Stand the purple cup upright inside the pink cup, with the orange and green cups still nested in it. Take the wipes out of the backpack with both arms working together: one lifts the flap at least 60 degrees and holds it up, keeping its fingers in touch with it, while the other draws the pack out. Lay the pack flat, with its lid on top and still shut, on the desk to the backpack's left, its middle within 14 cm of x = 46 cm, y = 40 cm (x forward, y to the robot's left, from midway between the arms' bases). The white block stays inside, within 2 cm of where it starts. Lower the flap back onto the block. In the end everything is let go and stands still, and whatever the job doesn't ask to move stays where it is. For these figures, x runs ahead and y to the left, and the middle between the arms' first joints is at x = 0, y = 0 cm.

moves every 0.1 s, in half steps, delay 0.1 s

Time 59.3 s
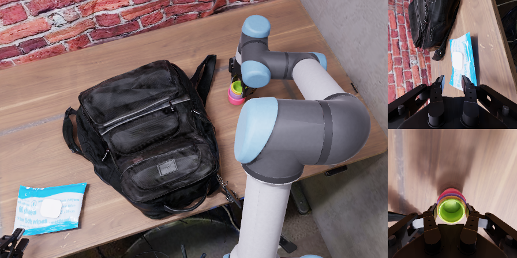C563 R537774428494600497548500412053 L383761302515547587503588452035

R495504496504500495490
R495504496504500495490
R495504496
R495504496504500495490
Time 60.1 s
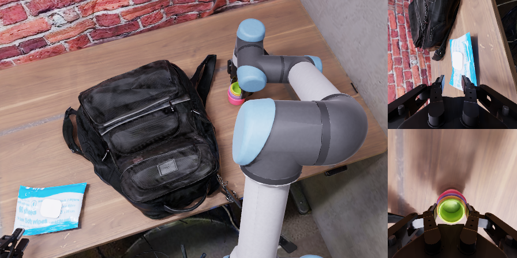C563 R537776428498600499548500412053 L383761302515547587503588452035

R495506496
R495506496
R497506497
R497506497
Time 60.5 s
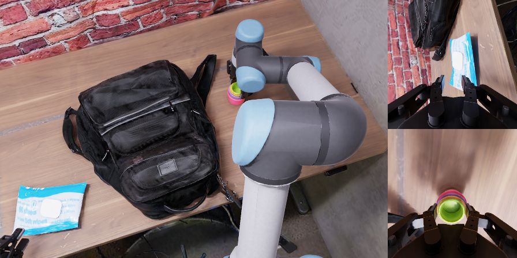C563 R537776427499600500549500413053 L383761302515547587503588452035

R497504497
R497504497
R497504497
R499502497
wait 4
R500498500501502498526
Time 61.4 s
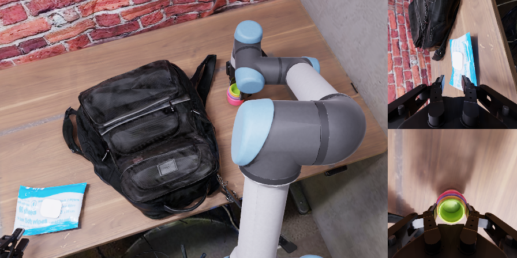C563 R536777427499600499549500413053 L383761302515547587503588452035

R500498500501502498526
R500498500501502498526
R500498500502500501526
R500498500502500501524
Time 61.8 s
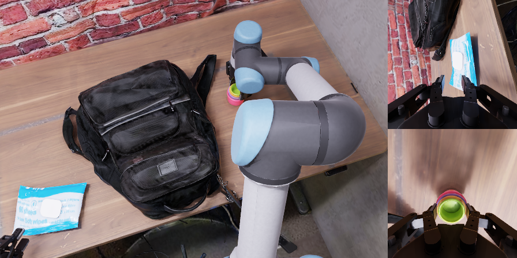C563 R536777427500600499548499413062 L383761302515547587503588452035

R500496500502500501509
R499484502
R499470502
R501468503
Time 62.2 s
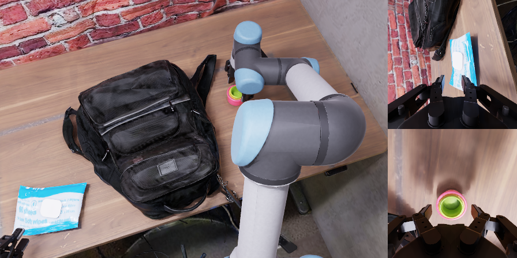C563 R536776427500600500548500413078 L383761302515547587503588452035

R501462503
R501456503
R501452503
R501448503
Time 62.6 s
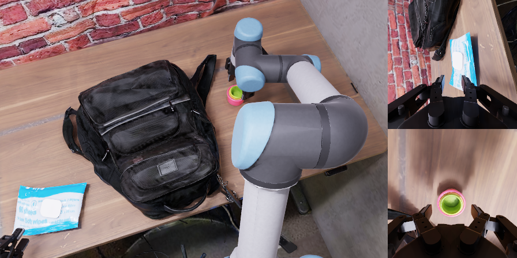C563 R536773427500600500548500413078 L383761302515547587503588452035

R501446503
R501444503
R501444503
R501450503
